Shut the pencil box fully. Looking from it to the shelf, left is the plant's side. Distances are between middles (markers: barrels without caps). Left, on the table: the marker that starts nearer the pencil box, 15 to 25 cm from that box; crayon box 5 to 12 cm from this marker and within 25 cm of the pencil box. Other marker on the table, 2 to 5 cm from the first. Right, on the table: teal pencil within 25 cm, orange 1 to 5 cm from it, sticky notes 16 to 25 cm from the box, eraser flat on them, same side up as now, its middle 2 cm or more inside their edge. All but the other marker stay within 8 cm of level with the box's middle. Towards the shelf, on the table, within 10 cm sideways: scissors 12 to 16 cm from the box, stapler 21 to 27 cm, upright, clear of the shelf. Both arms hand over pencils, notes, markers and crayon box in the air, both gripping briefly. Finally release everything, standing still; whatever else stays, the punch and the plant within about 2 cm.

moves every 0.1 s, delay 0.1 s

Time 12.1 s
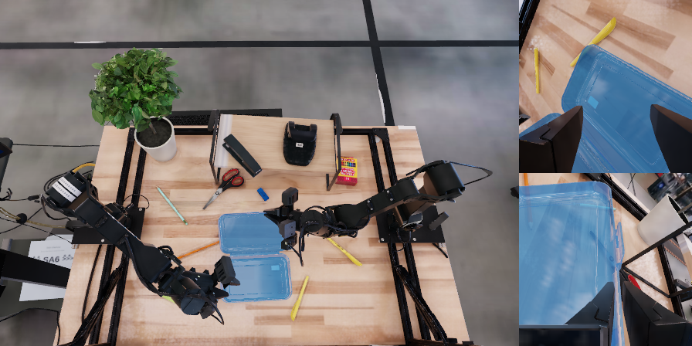C566 R506732318415539534498432573005 L484731265572569499439563452045

R500490489512500501496 L507508490504502503500
R501491489512500501496 L507509491504502503500
R501491489511501500496 L507510491505502503500
R501492489512501500496 L508509491505502503500
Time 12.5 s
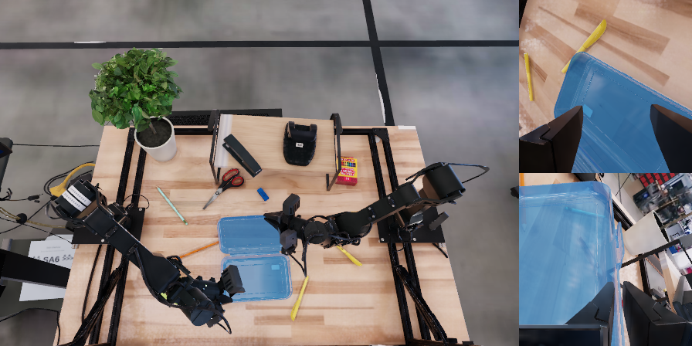C566 R506728314414532540498420560005 L487734262569572501435563457045

R500491487512500500496 L508509492505502503500
R500492488512500500496 L507510492504502503500
R500493487512500500496 L507510493505502504500
R501493487512500501496 L507510493505503504500
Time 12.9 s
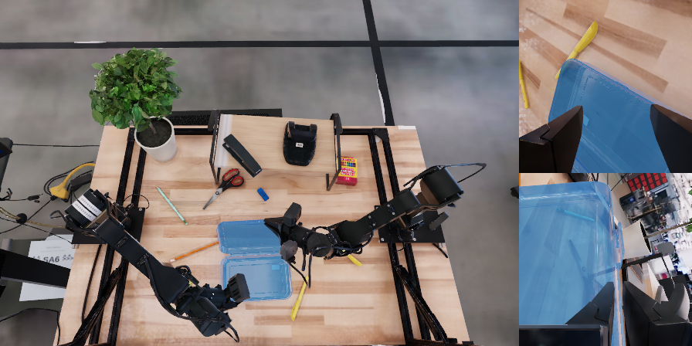C566 R506725309414526545498411547005 L490738258566575504431563463045

R501494487512500501496 L508509493505503503500
R500495487512501501496 L508511494506502504500
R500495486512501500496 L508511494506502505500
R501495487511501500496 L507511495506503504500
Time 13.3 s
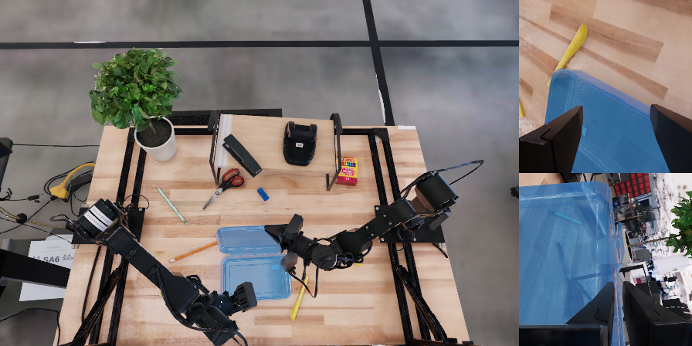C566 R506723304414517549499405531005 L494742256562578508427561470045

R501497493506500500496 L504507498504502502500
R501499493506500500496 L504507498504502503500
R500499491508500500496 L505507498505502504500
R500498489509500501496 L505509498506503504500
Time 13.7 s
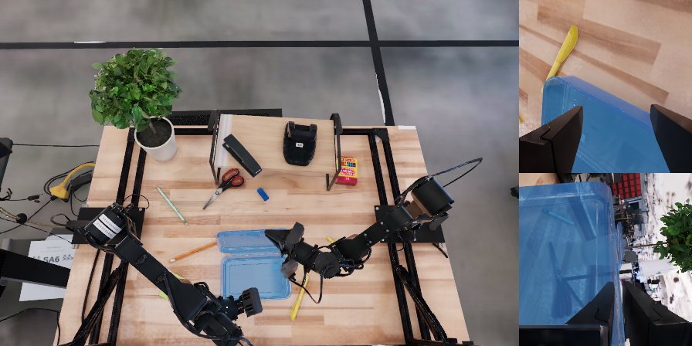C566 R506722300414511550499402520005 L496745255559580511423560476045

R500498490509500500496 L505509498505503504500
R500499494505500500496 L503506498503501502500
R500499494504500500496 L503505499503501502500
R501500495505501500496 L503506500504502503500
